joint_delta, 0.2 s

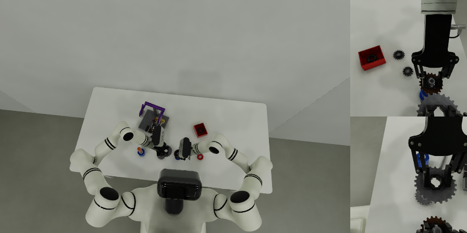R joints 38 96 -124 -103 65 69 -29, 268 -18 117, 4 53 -85, 100 -8 0, 27. L joints -38 -89 115 97 -81 -76 43, 274 55 160, -4 -53 -85, -100 8 0, 28. Camera 19 3 1282, 38 0 -92, 3 -100 1

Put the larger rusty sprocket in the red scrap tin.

R524480526471523529528473 L498497502498503501498472
